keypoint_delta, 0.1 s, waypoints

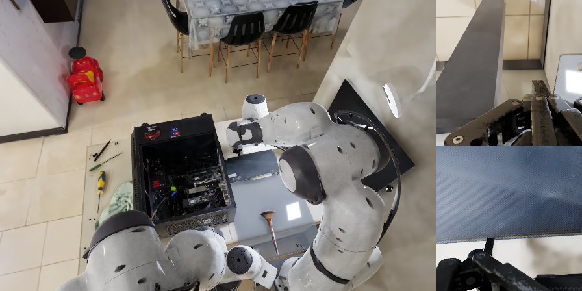R 139 981 572, 1 100 -9, -98 -1 -22, 88. L 151 1041 100, 27 96 5, -22 1 98, 0. Camera 1041, 0 85 53, 100 0 0

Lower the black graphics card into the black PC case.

R505480473498498504506501507 L498499503499500497497500506
